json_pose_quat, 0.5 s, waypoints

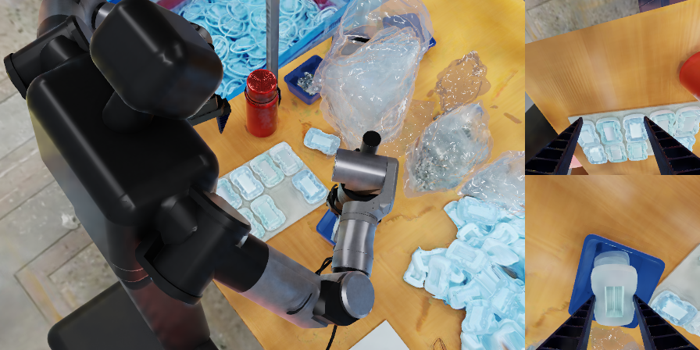R 369 -210 77, -1 0 -100, -53 85 0, 50. L 225 162 101, -2 -10 -99, 98 -20 0, 79. Camera -148 -560 1464, 27 36 -89, 80 -60 0
{"right": {"position": [0.369, -0.210, 0.077], "rotation": [0.003, 0.275, -0.962, 0.000], "gripper": 0.050}, "left": {"position": [0.225, 0.162, 0.101], "rotation": [0.034, 0.775, 0.630, -0.040], "gripper": 0.079}}

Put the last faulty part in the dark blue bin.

{"right": {"position": [0.369, -0.208, 0.062], "rotation": [0.002, 0.275, -0.961, -0.001], "gripper": 0.036}, "left": {"rotation": [0.035, 0.774, 0.631, -0.040], "gripper": 0.080}}
